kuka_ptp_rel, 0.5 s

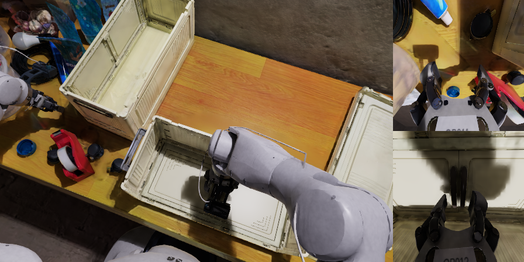R joints 16 -101 -60 -78 -87 -36 -39, 338 -11 56, -26 -3 -97, -1 100 -2, 52. L joints 52 -21 -32 -55 11 -24 -52, 406 626 69, 26 -1 -97, -5 -100 0, 87. Camera 182 6 938, 33 12 -93, 35 -94 0

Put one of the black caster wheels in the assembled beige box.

R: PTP_REL {A1 4.61, A2 0.81, A3 1.75, A4 -3.06, A5 0.08, A6 -1.17, A7 -1.50}
R: GRIP(56.4)
L: GRIP(87.5)
